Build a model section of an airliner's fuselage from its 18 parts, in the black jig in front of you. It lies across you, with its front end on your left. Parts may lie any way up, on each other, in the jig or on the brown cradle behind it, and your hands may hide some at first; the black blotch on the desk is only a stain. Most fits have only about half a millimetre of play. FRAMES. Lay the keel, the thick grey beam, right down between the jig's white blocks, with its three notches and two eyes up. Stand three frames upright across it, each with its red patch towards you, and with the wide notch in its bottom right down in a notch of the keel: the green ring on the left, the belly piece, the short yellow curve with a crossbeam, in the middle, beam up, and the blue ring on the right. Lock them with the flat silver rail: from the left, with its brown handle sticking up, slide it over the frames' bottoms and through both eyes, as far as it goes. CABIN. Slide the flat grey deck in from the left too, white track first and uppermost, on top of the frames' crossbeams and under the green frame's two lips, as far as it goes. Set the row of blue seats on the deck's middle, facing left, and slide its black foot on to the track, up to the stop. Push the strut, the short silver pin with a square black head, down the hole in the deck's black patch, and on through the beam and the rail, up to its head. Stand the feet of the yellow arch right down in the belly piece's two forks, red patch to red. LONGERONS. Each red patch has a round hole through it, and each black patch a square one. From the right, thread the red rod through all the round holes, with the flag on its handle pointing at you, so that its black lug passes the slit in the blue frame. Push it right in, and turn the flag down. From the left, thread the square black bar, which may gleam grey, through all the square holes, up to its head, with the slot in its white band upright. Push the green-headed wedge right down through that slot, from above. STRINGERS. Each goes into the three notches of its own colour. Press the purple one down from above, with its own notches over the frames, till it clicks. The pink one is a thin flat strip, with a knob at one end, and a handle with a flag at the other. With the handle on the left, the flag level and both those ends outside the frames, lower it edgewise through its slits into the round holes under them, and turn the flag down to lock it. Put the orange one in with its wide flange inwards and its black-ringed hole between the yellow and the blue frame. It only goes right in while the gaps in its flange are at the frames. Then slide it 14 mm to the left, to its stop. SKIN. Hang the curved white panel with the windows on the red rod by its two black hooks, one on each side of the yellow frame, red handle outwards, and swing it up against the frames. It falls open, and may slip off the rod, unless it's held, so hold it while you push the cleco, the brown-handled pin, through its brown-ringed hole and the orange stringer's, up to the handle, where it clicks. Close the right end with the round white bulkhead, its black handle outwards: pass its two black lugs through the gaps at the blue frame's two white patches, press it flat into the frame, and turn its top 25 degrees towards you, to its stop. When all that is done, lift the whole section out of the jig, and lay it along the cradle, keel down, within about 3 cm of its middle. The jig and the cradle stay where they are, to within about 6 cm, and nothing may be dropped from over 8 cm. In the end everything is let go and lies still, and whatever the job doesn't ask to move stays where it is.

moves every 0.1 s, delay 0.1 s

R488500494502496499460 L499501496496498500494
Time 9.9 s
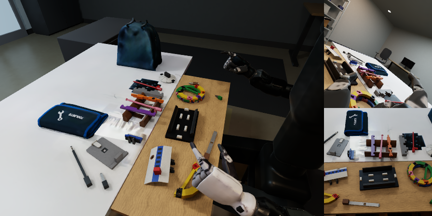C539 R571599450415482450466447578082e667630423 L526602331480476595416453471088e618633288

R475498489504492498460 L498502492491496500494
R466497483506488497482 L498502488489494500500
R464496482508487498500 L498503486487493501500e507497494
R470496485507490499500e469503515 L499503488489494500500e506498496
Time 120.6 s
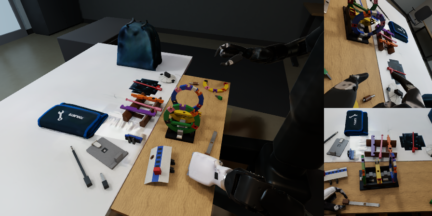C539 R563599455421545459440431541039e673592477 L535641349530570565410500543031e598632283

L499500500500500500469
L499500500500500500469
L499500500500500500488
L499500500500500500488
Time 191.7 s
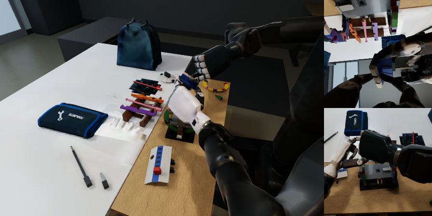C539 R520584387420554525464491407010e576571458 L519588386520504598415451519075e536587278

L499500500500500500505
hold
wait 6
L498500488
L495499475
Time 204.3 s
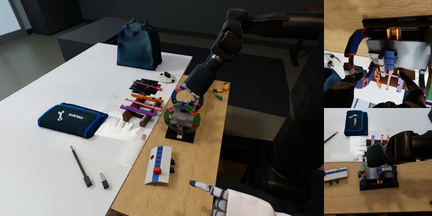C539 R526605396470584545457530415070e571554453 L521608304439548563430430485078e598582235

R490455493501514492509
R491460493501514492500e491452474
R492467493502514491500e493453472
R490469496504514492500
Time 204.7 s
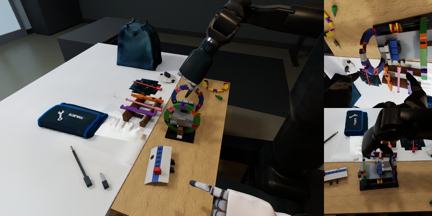C539 R524592394493587549447538425076e567542445 L521608304439548563430430485078e598582235

R491475495503515491500
R493482494502515490500
R494490493502515490500e496478469
R495494493502514490500e496480468
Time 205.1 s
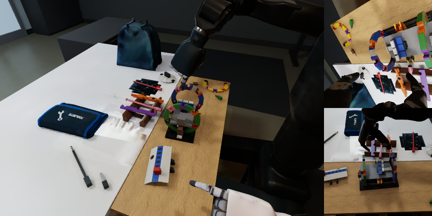C539 R522587393514585551439548437076e564534436 L521608304439548563430430485078e598582235

R493498496503514491500
R494502495502515490500
R496512494502515489500
R496517494502514489500e495503461
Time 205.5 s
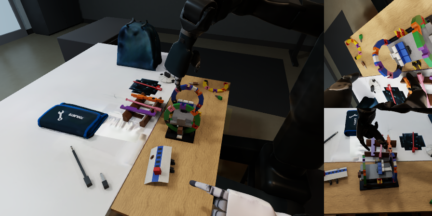C539 R520588392540580546435560453076e562532424 L521608304439548563430430485078e598582235

R498519497502509492500
R498517501503505497500
R502516500501503498500
R503516501500503498500e500501495
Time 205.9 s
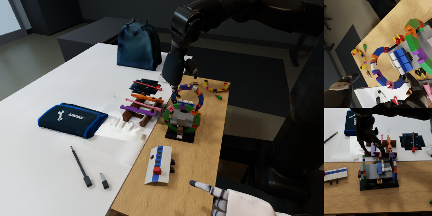C539 R520593391549575544436565460076e561534417 L521608304439548563430430485078e598582235

R502510500e501495494
R501505504
R501502501
R503505501
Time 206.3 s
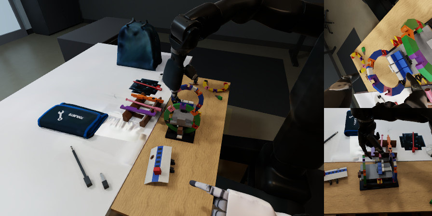C539 R521598392552574543436566461076e561534416 L521608304439548563430430485078e598582235

R503506501
R503507501e501493496
R503506502e502491496
R501501505
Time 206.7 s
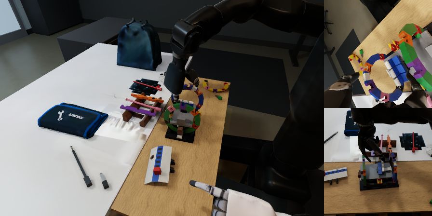C539 R522602392552574542436567461076e561533416 L521608304439548563430430485078e598582235

R500497501
R500498499
hold
R500498499
R500498498
hold
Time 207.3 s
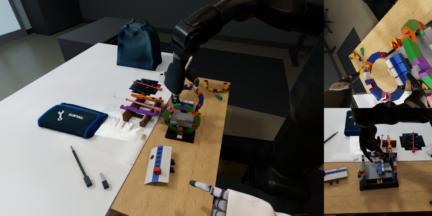C539 R522601392552574542436567461076e561532415 L521608304439548563430430485078e598582235

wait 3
R501502501
R502505502
R502506502
R502507503
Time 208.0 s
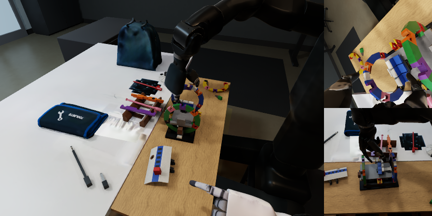C539 R523602392551575543437566460076e561532416 L521608304439548563430430485078e598582235

R501507503e501497498
R502508504e501496497
R502506505
R502504502
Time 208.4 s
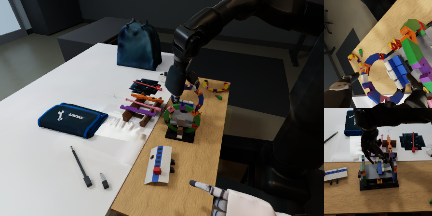C539 R523605393552575542436566461076e561531416 L521608304439548563430430485078e598582235

R502505502
R502506502
R502507503
R502507503
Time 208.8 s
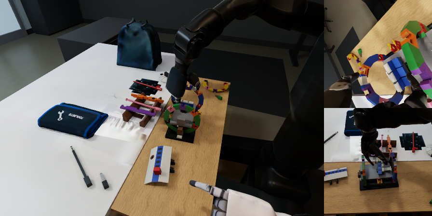C539 R524606393551575543437566460076e562531416 L521608304439548563430430485079e598582235

R502507503
R502507504e500500498
R502508504e500499498
R502507504
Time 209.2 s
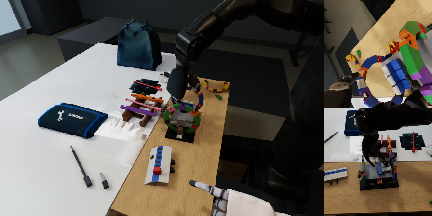C539 R524608394552575542436566461076e561531416 L521608304439548563430430485079e598582235

R502505502
R502506502
R502506502
R502507502
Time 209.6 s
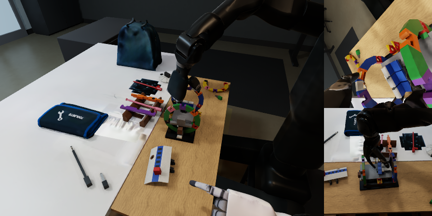C539 R525610394551575543436566460076e561532416 L521608304439548563430430485079e598582235

R503507503
R503508503
R502506505
R502504507
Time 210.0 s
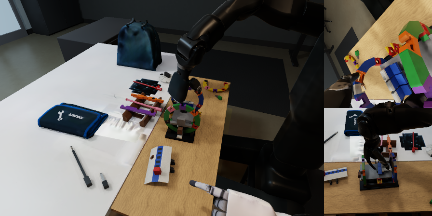C539 R526612395551575543437566460076e561532417 L521608304439548563430430485079e598582235

R501502508
R501501509
R501501508
R502502508
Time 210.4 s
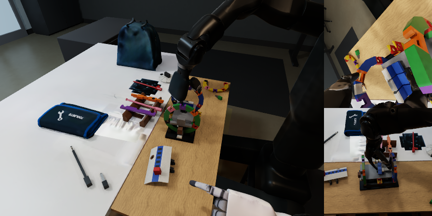C539 R527612397551575542437566460076e562531418 L521608304439548563430430485079e598582235

R501501508
R501501509
R501501509
R501501508
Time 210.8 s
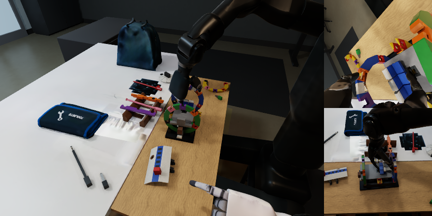C539 R527612399551575542436566460077e562531420 L521608304439548563430430485079e598582235

R501501508
R501501508
R501501509
R501501509
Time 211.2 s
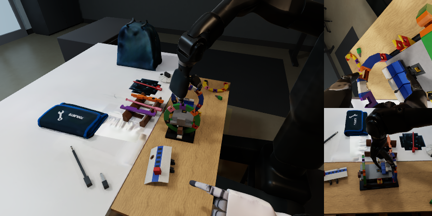C539 R527612401551575542436566461077e562530422 L521608304439548563430430485079e598582235

R501501508
R502501508
R502502508
R502501508
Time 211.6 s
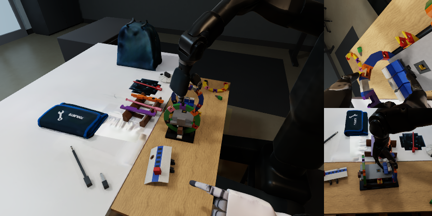C539 R528612403551575542436566461077e563530424 L521608304439548563430430485079e598582235

R501501505
R501502503
R500502502
R500501502
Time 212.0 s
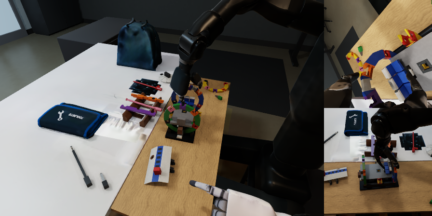C539 R528612405551575542436566461077e563529424 L521608304439548563430430485079e598582235

R500501502
R500501502
R500501502
R500501502
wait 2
R494493493 L487505503501498496460
R488486484 L475510507502496492460
R483478481498499500500 L466509510503495491470e481522511
R482474479497498500500 L462507509504496492490e435481508
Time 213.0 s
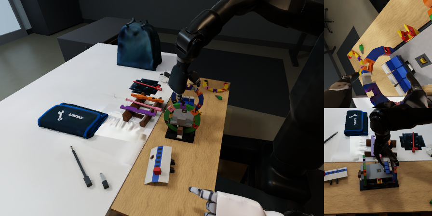C539 R525608403552574542437567461077e562530422 L514613305442554561423439481035e591583236

R488481486 L474501507501496495500
R489483487498500501500 L474495508496498498500
R498487494493498497500 L465495510498497496500
R501489499489498497500 L460499512501495494500
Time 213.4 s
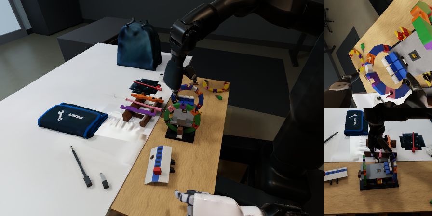C539 R521602399552575541438566457077e562530420 L505618307446559560417451474030e573577240

R506492505487498496500 L459501512501494493500
R504495508492500497500 L471495511500496498500
R504496507491500497500 L470495511500496498500
R506496505488499496500 L467504510501494493500
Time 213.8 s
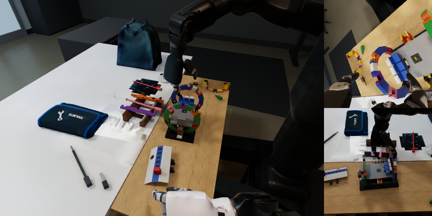C539 R523599402555577532442562448077e563531426 L494621309449564558414461468030e561574245

R507495506487499495500 L461505511502493491500
R504496507492501497500 L470495512501497497500
R503497506491501498500 L469494513501498498500
R506496506488500498500 L467504511502496493500
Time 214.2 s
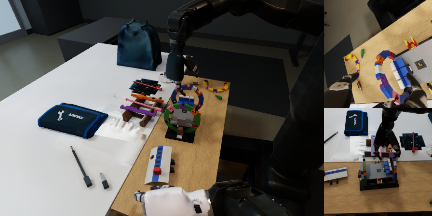C539 R525598404558578523446558439077e564533433 L483624311452568555413471460030e551572252

R507495509486500497500 L462508511503494490500
R505497507491501498500 L472500510502497495500
R504498506490501499500 L471498511502498496500
R505496506488501499500e507513524 L468506509502496492500e477491524
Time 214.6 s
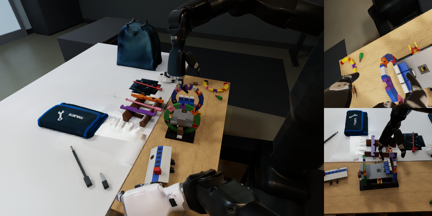C539 R527597407560579513447551432077e566535439 L473628314457572555413482455030e544570258

R507495508486501498500 L462509510502494490500e473490531
R505498506490501498500 L471498511502497496500
R506499506487502499500 L472498514502498498500
R508497508484503500500 L471509513502497494500
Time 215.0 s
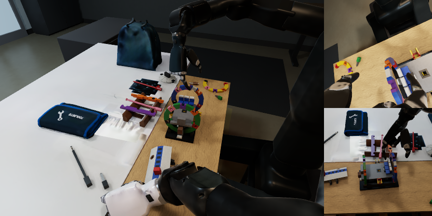C539 R529596409561579500447540425077e569542449 L462631316462575554414494449030e536568268

R508497509486503499500 L476511511501497494500e481496529
R509498513485504499500 L483510514e484497527
R510497512482505501500 L487510517
R512498513479506501500 L493508513
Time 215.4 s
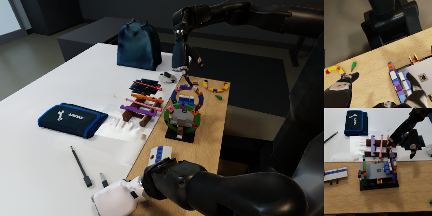C539 R532594413560577481444524421077e574551459 L455637320464577554416499446030e531568276

R513499518480508501500 L498505508
R513500517480509502500 L500501502e495491508
R513500517481510503500 Le494487508
R513499516482512503500 L498497500
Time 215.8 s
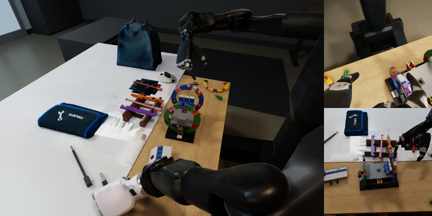C539 R536593419554571456435502424077e585563470 L456640321466577554416501446030e529568279

R514500517482512503500 L496494503
R514501518484513504500 L498498501
R513502517484514504500 L500501498e494488509
R515502517486515504500 L500501498e494487510
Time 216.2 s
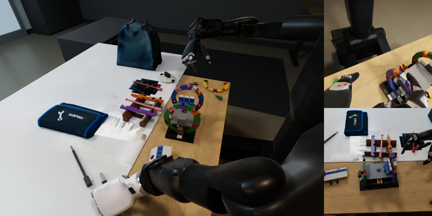C539 R540592425540562433424483438077e599572479 L455639322465576555416501446030e528566280

R515501517487515504500 L498497500
R515502518488516504500e547531510 L498496502
R514502517489517505500e547534505
R515504515489518505500 L501503498
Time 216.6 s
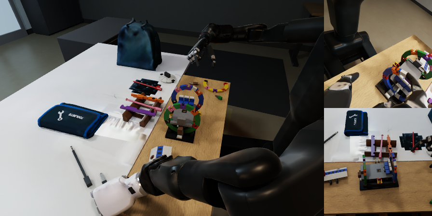C539 R544591431519553417415467459077e615581484 L454638322465577554415499447030e527563282

R516506515491517504500 L501502498e495491509
R516506517493518504500 Le495490509
R515506517494519505500e548528493 L499498501
R516506516495519504500e547531489 L499497503
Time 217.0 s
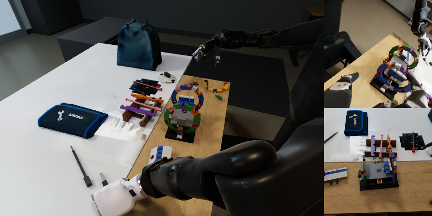C539 R548592437493547412411457484077e632589485 L454639321465577554415499447030e526562284

R516505515494519505500
R516508512496518505500 L501502498
R515508513498519504500 L501501498
R515507513499519504500e540518483 Le497494507
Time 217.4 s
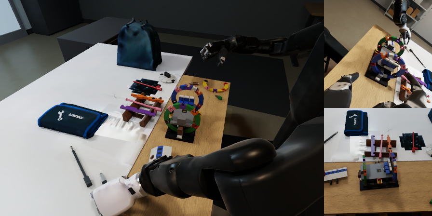C539 R552593441470541414414449506077e646596481 L454638322465577554415499447030e526561284

R516506514501519504500e538519481 Le497493507
R515505514501519505500 L499499502
R515507512502518504500 L499499502
R514507512504518504500
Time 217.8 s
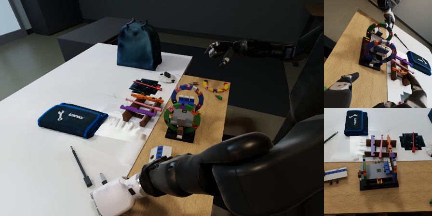C539 R557595448443542430423442527077e661601475 L454638322465577554415499447030e525560286

R513506511504517504500 L501501498
R510504507502511502500
R508504506502509501500
R506503507503509502500
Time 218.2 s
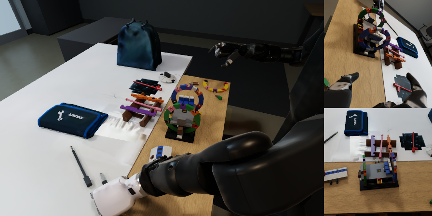C539 R560597451431544442431437535077e669603471 L454638321465577554415499447030e525560286

R505502506502508503500 Le498496505
R505503505502506502500 Le498496505
R504502506502506501500
R504502506503507502500 L499499502
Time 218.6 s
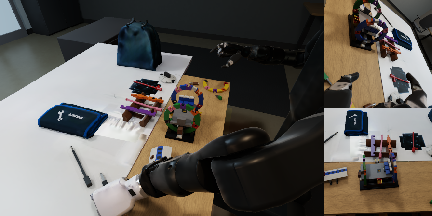C539 R562598454424545452436433538077e672605468 L454638321465577553416499446030e525559287

R504502506503507502500
R503501504501505501500
R501499502
R500498501
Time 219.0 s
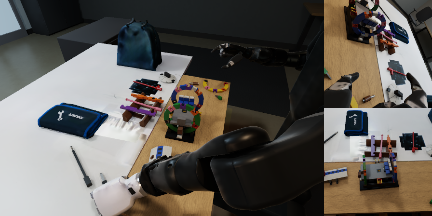C539 R563599455421546459439431540077e674606466 L454638322465577554415499447030e525559287

R500498501
R500498501
R499498502
hold
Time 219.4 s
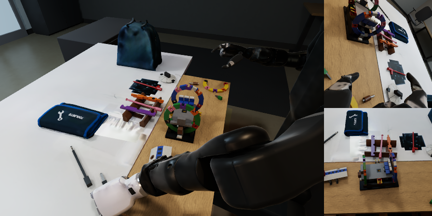C539 R563599455421545459440431540077e674606466 L454638322465577554416499447030e525559288

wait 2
L500502502
L499503503
L498504503
L498504503
L499505502
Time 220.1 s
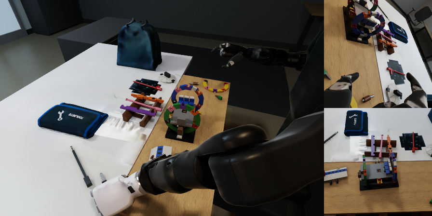C539 R563599455421545459440431540077e674606465 L454639323465576554415499447030e524559289

L499506502
L499506502
L498505502
L498505503
